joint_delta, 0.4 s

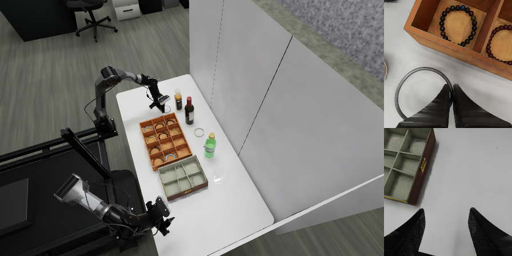R joints -51 57 -43 34 66 -76, 213 -376 206, 58 16 -79, 26 -97 -1, 50. L joints 9 109 -66 -30 49 99, 366 296 53, 11 -33 -94, -93 -38 2, 4. Camera 246 -579 1133, 20 52 -83, 93 -36 0

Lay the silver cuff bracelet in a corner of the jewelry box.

R500500500500500500501 L443415480528565356496
